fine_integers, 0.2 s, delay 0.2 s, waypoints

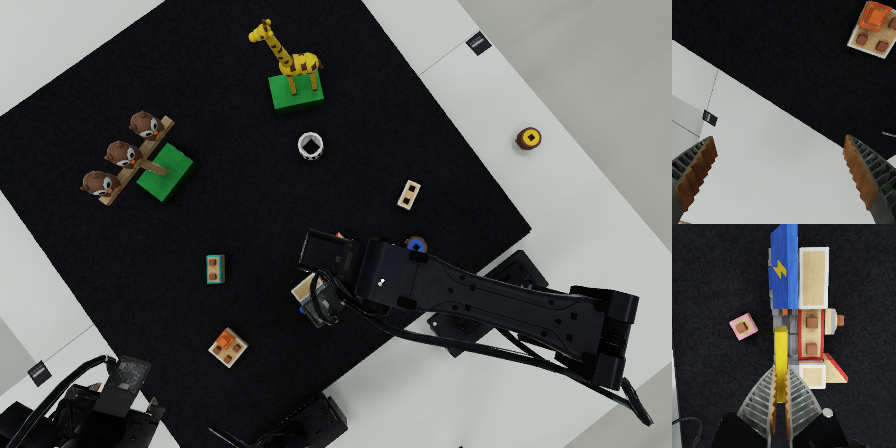R 227 -27 179, -7 26 -96, 100 8 -5, 7. L 281 369 261, 19 19 -96, -82 -51 -27, 83. Camera 294 -49 833, 5 -3 -100, -57 -82 0
22657,-2690,17911,-19722,-21252,-2133,721,28106,36888,26140,-25202,13800,-1117,8265

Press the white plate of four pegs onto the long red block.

22940,-2278,13411,-19713,-21245,-2372,0,27541,36063,19140,-23834,17854,-1482,8348
